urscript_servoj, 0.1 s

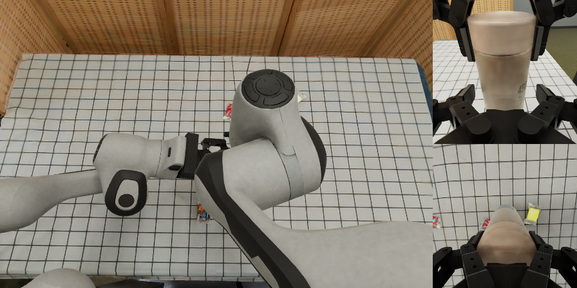R joints 13 -15 16 -149 5 134 67, 371 -53 202, 0 0 -100, -100 -3 0, 60. L joints -100 -88 117 -154 59 165 13, 368 -39 144, 2 -93 -36, -100 -2 0, 85. Camera 157 -1 863, 36 3 -93, 7 -100 0
servoj([0.2184, -0.2592, 0.2756, -2.6001, 0.0939, 2.3451, 1.1768]) # right
rq_move(74) # right
servoj([-1.7396, -1.5428, 2.0380, -2.6862, 1.0375, 2.8842, 0.2342]) # left
rq_move(0) # left

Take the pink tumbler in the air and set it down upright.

servoj([0.2238, -0.2434, 0.2870, -2.5872, 0.0943, 2.3476, 1.1962]) # right
rq_move(194) # right
servoj([-1.7323, -1.5567, 2.0541, -2.6929, 0.9456, 2.9112, 0.3321]) # left
